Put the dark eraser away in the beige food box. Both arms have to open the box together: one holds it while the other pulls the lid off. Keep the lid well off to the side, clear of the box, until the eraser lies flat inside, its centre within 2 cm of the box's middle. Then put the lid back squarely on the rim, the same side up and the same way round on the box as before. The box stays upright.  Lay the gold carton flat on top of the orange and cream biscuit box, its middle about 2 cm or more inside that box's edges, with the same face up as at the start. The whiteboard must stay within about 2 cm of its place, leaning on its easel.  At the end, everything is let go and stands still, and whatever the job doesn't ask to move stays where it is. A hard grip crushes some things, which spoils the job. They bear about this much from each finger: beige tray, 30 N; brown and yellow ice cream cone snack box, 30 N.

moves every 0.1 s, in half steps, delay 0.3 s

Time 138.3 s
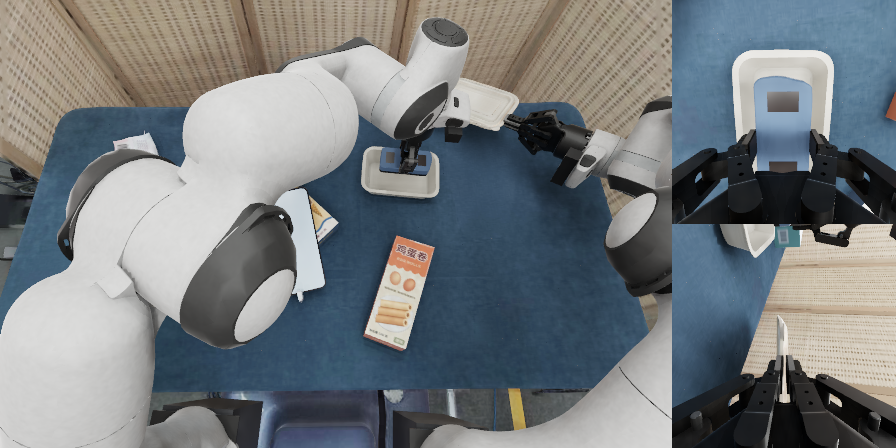C568 R598676389420518557485402510004e597590274 L538681364499600500488500401049e465577279

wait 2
L501532502
L503562501501500497490
L501560502
L502576504
L504582507
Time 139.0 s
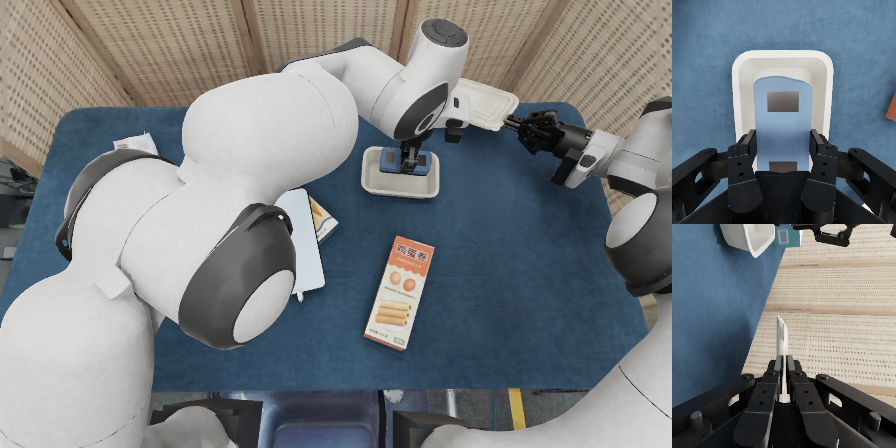C568 R598676389420518557485402510004e597590274 L538682364500600500488500401049e465577279

L505578511
L506574512
L506552512
L507530514
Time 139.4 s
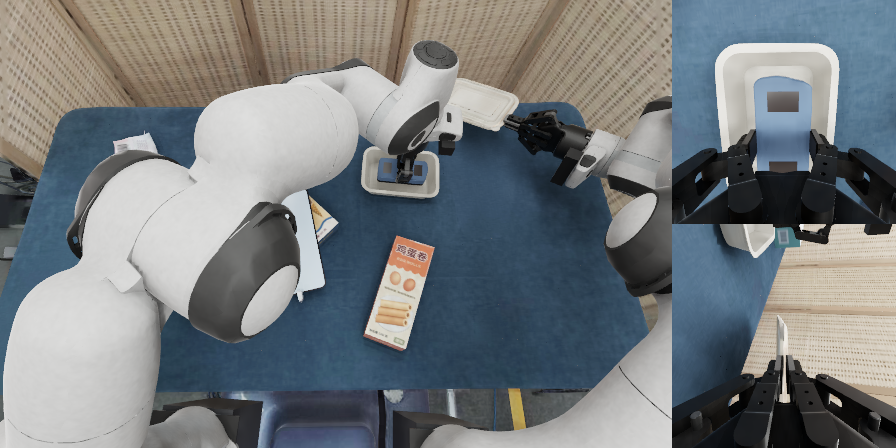C568 R598676389420518557485402510004e597590274 L537690363500600500488500401049e466580280

L507514514
L508506516
L508504516503500501514
L508504516503500501510
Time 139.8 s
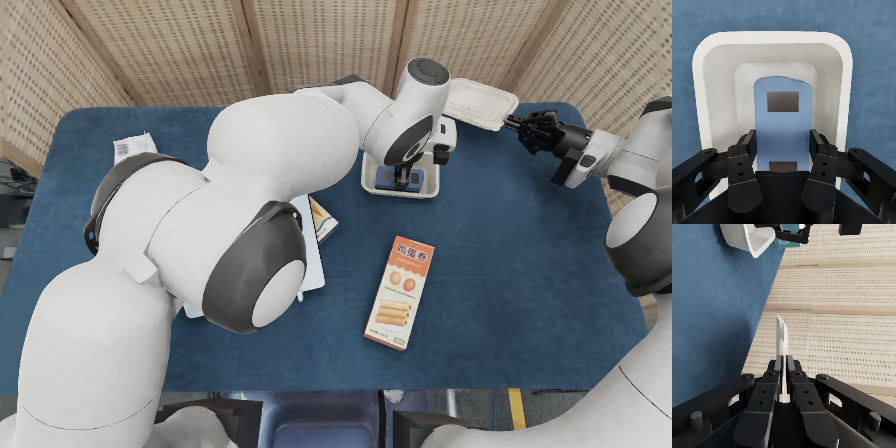C568 R598676389420518557485402510004e597590274 L537698362501600499488499401049e467583282

L509506513503500501510
L507508510500500500506
L505510506
L502508504
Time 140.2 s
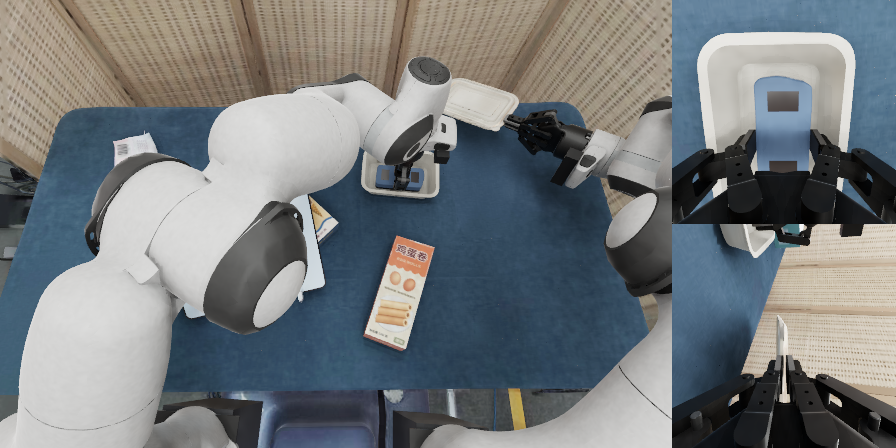C568 R598676389420518557485402510004e597590274 L537698363501600500488500401057e467584282

L500504500
hold
L498496496
L497494495
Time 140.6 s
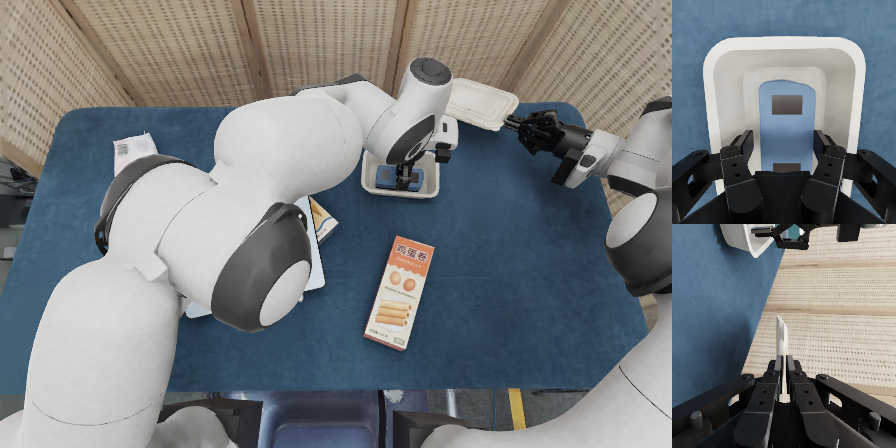C568 R598676389420518557485402510004e597590274 L538699365501600501488501401059e468585283

L497496495
L498486496
L498476496
L498456496
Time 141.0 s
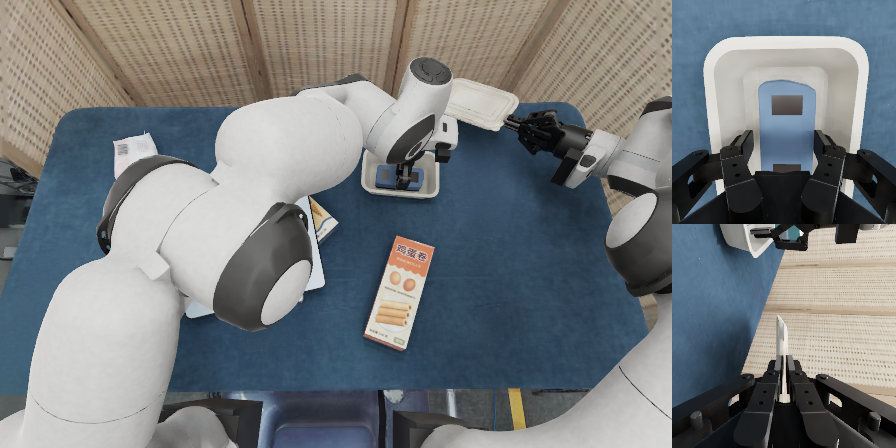C568 R598676389420518557485402510004e597590274 L538699365501600501488501401059e468586283

L497440495
L490420494
L482408491
L466390491
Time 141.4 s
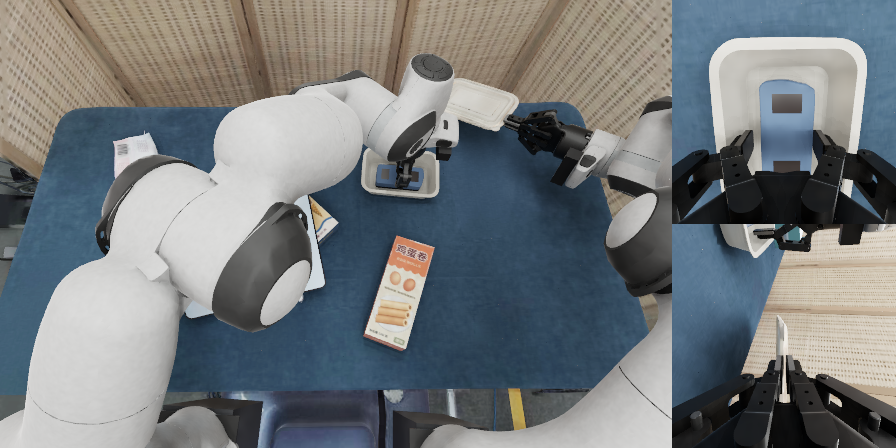C568 R598676389420518557485402510004e597590274 L538697365500600501488501401059e468585283

L449380488
L436372486
L429370480
L446410474495502496500
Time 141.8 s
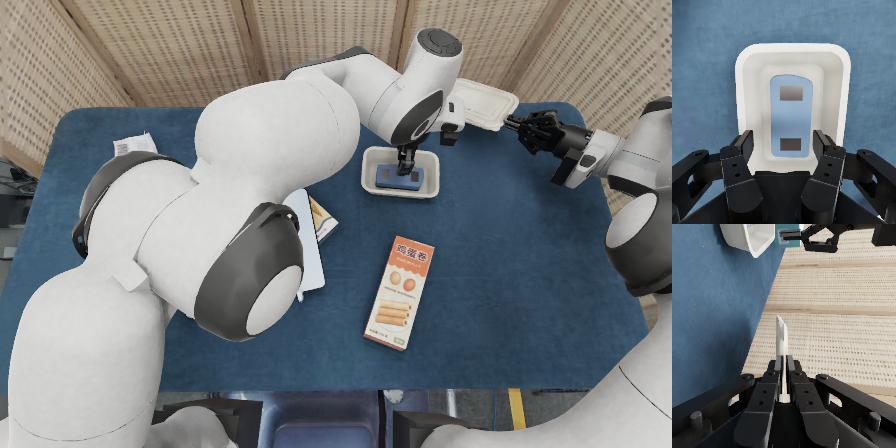C568 R598676389420518557485402510004e597590274 L537686367499600502488502401059e467580281

L467450470495502496500
L487486466494502496500
L497508468494502496500
L501512472493502495500
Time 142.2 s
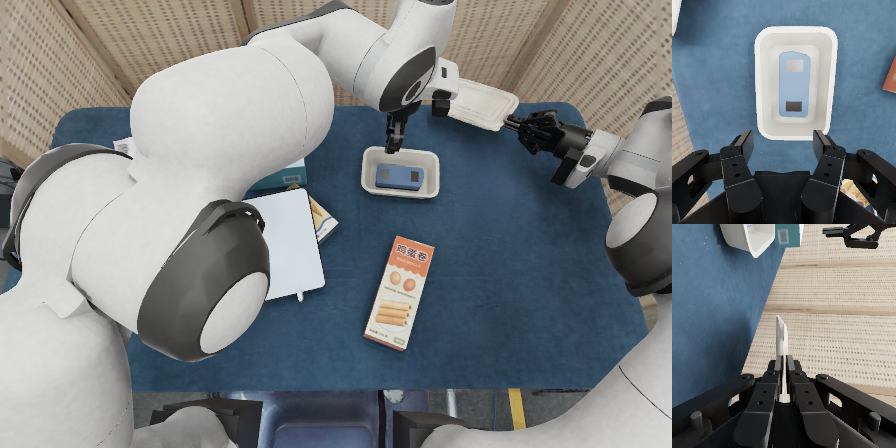C568 R598676389420518557485402510004e597590274 L528666369498600503488503401059e461570276

L501508479495502494500
L499502485497502495500
L498496492
L498492496
